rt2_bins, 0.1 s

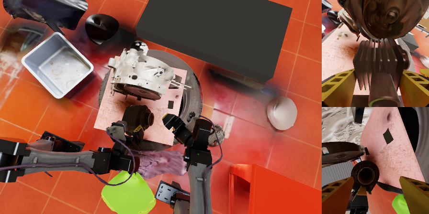R 298 -149 110, 32 71 -63, -22 -59 -78, 92. L 221 9 100, 87 4 -49, 21 -93 31, 76. Camera 212 -136 834, 19 7 -98, 37 -93 0

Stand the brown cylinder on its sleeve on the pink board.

0 130 116 126 123 136 118 0 129 124 127 137 130 130 161
